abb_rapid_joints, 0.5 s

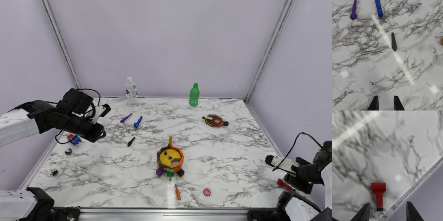R joints -43 38 27 -59 -14 -96, 135 -471 78, 42 -6 -91, 74 -56 38, 39. L joints -30 66 55 -47 0 -1, 255 255 176, 47 -25 -85, -47 -88 0, 20. Camera -174 1 659, 77 -1 -64, 0 -100 1
T_ROB_R: MoveAbsJ [-43.2,37.9,26.9,-58.6,-13.9,-96.0], vmax, fine, tool0;
T_ROB_R: g_MoveTo 38.8;
T_ROB_L: MoveAbsJ [-29.8,65.9,55.1,-47.4,-0.2,-1.2], vmax, fine, tool0;
T_ROB_L: g_MoveTo 20.2;

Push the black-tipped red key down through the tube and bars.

T_ROB_R: MoveAbsJ [-44.8,37.7,25.3,-59.9,-11.5,-97.7], vmax, fine, tool0;
T_ROB_R: g_MoveTo 38.7;
T_ROB_L: g_MoveTo 18.8;
